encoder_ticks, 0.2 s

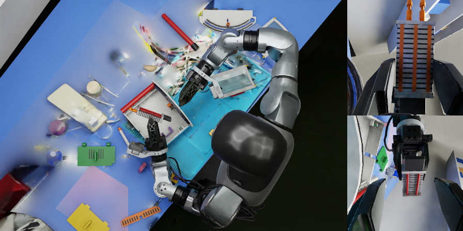R joints -48 -71 40 -3 -57 -52 -20, 238 -52 168, 9 94 -32, -23 33 92, 50. L joints -14 7 12 5 -92 57 -29, 284 38 158, 63 -65 42, -26 34 91, 38. Camera 130 154 1206, 10 -15 -98, -84 -55 0
1498,1245,2502,2009,1402,1459,1817,50,1890,2124,2183,2103,997,2693,1712,38

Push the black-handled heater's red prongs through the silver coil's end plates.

1509,1208,2491,2022,1377,1430,1758,51,1887,2128,2183,2105,999,2695,1716,0
